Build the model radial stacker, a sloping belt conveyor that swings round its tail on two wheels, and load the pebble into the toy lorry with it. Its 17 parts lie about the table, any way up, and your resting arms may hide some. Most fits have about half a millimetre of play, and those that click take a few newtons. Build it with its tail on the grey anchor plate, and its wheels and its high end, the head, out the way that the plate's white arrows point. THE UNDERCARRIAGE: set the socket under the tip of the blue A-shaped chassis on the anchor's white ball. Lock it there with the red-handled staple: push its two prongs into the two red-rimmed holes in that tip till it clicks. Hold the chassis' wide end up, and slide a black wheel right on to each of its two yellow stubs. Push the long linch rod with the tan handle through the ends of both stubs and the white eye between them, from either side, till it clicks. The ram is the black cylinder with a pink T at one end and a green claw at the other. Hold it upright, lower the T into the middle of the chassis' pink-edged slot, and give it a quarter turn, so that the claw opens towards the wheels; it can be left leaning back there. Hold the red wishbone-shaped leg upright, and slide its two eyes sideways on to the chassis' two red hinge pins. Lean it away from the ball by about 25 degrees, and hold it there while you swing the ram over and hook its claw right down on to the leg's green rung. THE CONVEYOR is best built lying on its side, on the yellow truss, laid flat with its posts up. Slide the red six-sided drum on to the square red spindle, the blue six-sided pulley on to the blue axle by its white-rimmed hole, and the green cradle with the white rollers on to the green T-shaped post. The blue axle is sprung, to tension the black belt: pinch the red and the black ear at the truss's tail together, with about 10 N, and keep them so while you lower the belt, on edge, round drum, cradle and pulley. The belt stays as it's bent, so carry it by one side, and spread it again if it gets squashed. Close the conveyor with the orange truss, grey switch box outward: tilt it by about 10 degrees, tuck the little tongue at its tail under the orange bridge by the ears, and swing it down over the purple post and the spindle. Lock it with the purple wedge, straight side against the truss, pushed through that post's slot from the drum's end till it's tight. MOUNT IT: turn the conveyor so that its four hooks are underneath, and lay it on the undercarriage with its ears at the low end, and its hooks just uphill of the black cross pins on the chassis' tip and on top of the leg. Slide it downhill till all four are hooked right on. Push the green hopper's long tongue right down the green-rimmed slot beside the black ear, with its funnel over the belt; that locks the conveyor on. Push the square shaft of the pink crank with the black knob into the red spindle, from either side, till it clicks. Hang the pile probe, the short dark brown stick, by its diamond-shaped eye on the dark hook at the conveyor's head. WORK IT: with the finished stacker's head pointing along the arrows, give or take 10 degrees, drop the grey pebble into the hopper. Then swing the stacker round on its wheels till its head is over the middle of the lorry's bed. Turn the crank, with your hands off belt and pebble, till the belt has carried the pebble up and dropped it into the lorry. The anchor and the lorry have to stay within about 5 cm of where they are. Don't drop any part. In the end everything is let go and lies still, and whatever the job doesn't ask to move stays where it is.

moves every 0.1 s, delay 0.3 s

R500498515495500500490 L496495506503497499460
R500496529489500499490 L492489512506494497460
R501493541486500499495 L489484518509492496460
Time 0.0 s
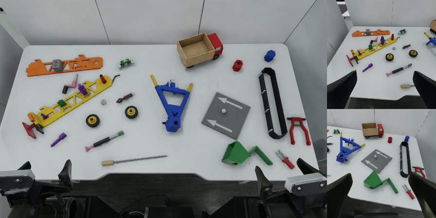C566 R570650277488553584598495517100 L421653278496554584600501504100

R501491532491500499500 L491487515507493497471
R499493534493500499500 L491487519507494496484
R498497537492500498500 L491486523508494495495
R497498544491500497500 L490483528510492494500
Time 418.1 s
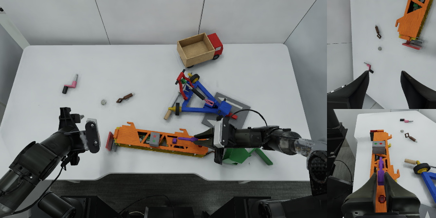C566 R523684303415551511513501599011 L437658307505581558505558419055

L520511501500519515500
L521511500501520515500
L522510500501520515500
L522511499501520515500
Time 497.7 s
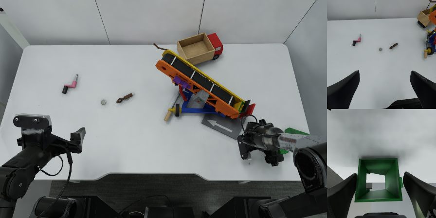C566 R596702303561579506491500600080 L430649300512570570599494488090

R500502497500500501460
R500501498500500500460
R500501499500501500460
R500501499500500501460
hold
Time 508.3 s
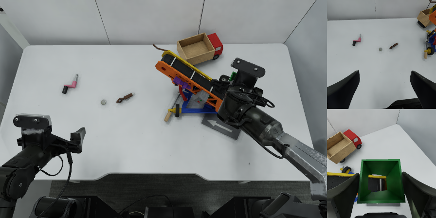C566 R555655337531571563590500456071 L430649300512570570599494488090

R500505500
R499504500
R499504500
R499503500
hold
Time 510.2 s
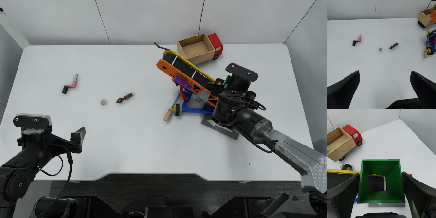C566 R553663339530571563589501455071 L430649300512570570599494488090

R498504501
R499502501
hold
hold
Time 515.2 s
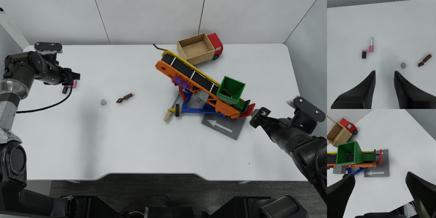C566 R571651305502579561583532455090 L414668352502593537600501492032

R488494496507495508500 L484528526497500500500
R492496500504497505500 L484528527497501499500
R494498503502499503500 L486526525
R495498504502499502500 L490517518
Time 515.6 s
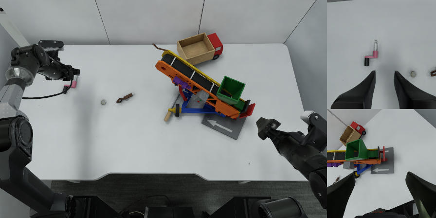C566 R570649299491572568581545462090 L408679360502595532600500492032

R496498504502500502500 L493513514500501500500
R497498504 L494510514500501500500
R498499503 L494509515
R499500502 L495508512
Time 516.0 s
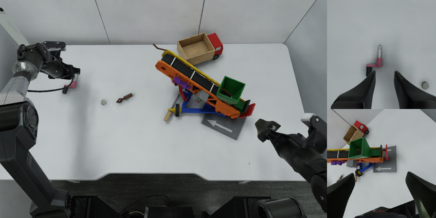C566 R569649299489571569580548464090 L405689367503596528600499491032

L496506509500501500500
L496504509
L496502509
L497501507
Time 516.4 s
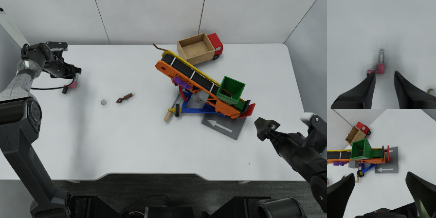C566 R569648300488570570580549465090 L403694370504596527600499490032

L497501507
L497501507501501500500
L497499505
L498496504
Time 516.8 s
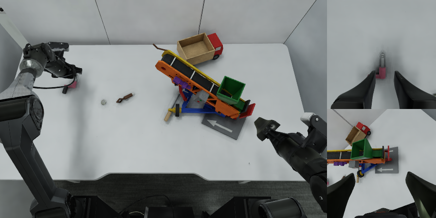C566 R568648300488570570580549465090 L403697372504596526599499490032

L498495503
L498494503
L498494503
L498494503
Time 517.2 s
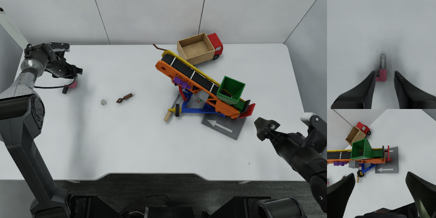C566 R568648300488570570580549465090 L403698373504597526599499489032

L499495502
L499496501
L500498500
L500498500
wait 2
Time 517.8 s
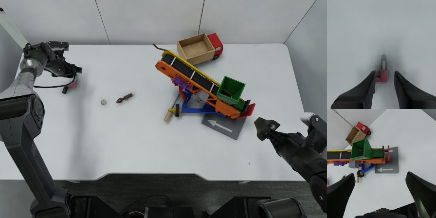C566 R568648300488570570580549465090 L402697374504596527599499489032

L500508502
L500516505
L500517505
L500520505
L501519506
L501517506
L501514506
L502512505
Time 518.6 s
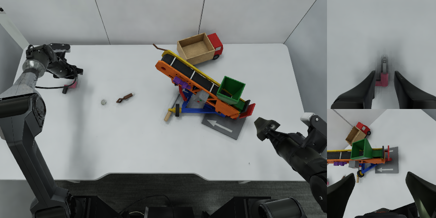C566 R568648300488570570580549465090 L402702374504596526599499489032

L502511505
L502512505
L503511505
L503510504
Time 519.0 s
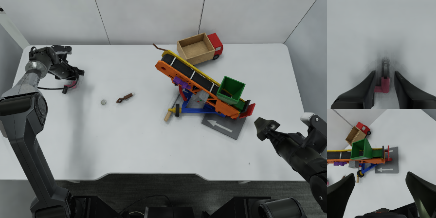C566 R568648300488570570580549465090 L402705375504596526599499489032

L503509504
L502507503500501500483
L502505503500501500483
L503504502500501500491
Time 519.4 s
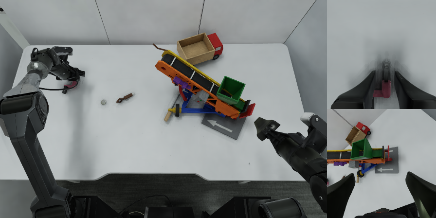C566 R568648300488570570580549465090 L401708376504596526599499489032

L503504501
L503505500
L503504500
L502504500500500500485
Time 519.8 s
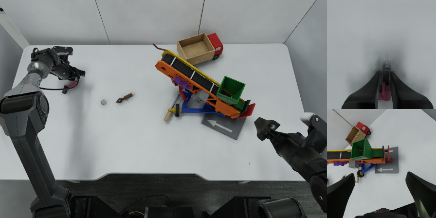C566 R568648300488570570580549465090 L401708377504596527599499489016

L501502501500500500485
L501501501500500500495
L501501500500500500495
L501501500500500500495
hold
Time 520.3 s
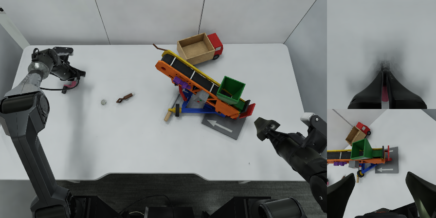C566 R568648300488570570580549465090 L401709377504596526599499489006

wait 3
R491493510502497502460 L501492499
R482486520504493503460 L500483499
R476481526505491504465 L500477499
R470478529505490505484 L510473499501499497495
R466480529504490504494 L519470500502498495495
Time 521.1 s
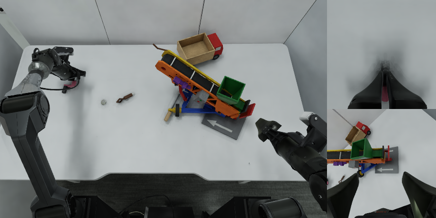C566 R568649301487570570580549465066 L402709377504596527599499489006

R467482528503490504500 L524472500502498493495
R466485527502490504500 L533477497501497490495
R465486527502490503500 L539481494501496487495
R463488525501490503500 L542483493501496486495
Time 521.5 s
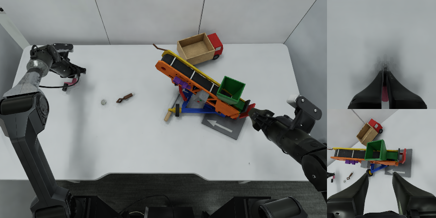C566 R559644310477568570582552476041 L405703377507596528599496489006

R462490524501491503500 L544482493501496486495
R461492524501491504500 L543481494501495486495
R462493522501492504500 L542480494501495486495
R461495521501492503500 L541479494501495486495
